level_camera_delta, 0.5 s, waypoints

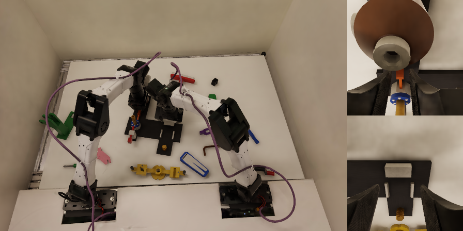R -26 874 493, 5 94 33, 99 1 -17, 63. L -171 907 568, 3 99 13, 99 0 -16, 28. Camera 945, -1 86 51, 100 1 0

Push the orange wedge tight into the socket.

R500500500500500500501 L498508500499499500501
